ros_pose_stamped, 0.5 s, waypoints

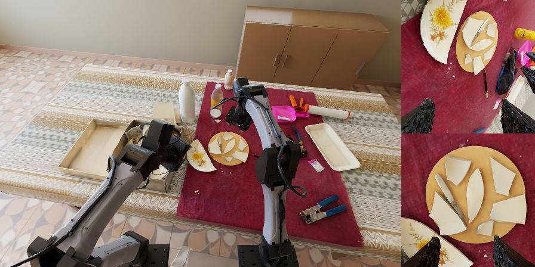R 472 -138 176, 25 4 -97, -48 -86 -17, 46. L 293 72 235, 54 -42 -73, 58 -45 68, 56. Camera -90 16 820, 63 0 -78, 1 -100 1
right_pose: {position: {x: 0.4717, y: -0.1383, z: 0.1760}, orientation: {x: -0.957, y: 0.258, z: -0.118, w: 0.055}}
right_gripper: {position: 0.0459}
left_pose: {position: {x: 0.2928, y: 0.0718, z: 0.2353}, orientation: {x: 0.836, y: 0.408, z: 0.160, w: 0.329}}
left_gripper: {position: 0.0559}

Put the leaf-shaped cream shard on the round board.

right_pose: {position: {x: 0.4734, y: -0.1382, z: 0.1658}, orientation: {x: -0.957, y: 0.262, z: -0.111, w: 0.053}}
right_gripper: {position: 0.0468}
left_pose: {position: {x: 0.2926, y: 0.0718, z: 0.2353}, orientation: {x: 0.836, y: 0.408, z: 0.159, w: 0.330}}
left_gripper: {position: 0.0568}
